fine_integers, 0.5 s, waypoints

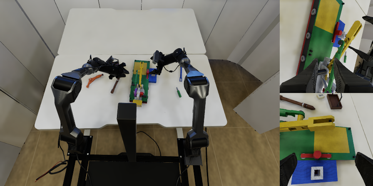R 501 -90 123, 20 67 -71, 98 -7 21, 99. L 416 76 136, 27 -68 -69, 21 -65 73, 24. Camera -198 -17 968, 50 0 -87, 3 -100 2
50101,-9028,12269,-18387,-18592,-9435,9888,41625,7648,13620,23050,3848,2131,2438

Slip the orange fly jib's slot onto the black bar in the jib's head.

50095,-9031,12266,-18390,-18577,-9453,9940,44806,16530,10851,21112,11597,-736,3116
